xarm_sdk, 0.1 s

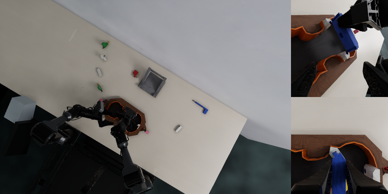R 321 -5 97, 35 -4 -93, -8 -100 1, 21. L 248 98 101, 23 -83 -51, -52 -55 66, 80. Camera 399 -84 1314, 7 5 -100, 50 -86 -1
right.set_servo_cartesian([321.2, -5.3, 96.6, 179.2, -20.8, -4.3])
right.set_gripper_position(180)
left.set_servo_cartesian([247.6, 98.5, 101.3, 127.6, -33.6, -7.6])
left.set_gripper_position(680)

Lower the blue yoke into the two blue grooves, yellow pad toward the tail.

right.set_servo_cartesian([320.0, -4.9, 93.7, 179.3, -20.1, -4.1])
right.set_gripper_position(0)
left.set_servo_cartesian([247.5, 98.3, 101.3, 127.4, -33.7, -7.6])
left.set_gripper_position(682)
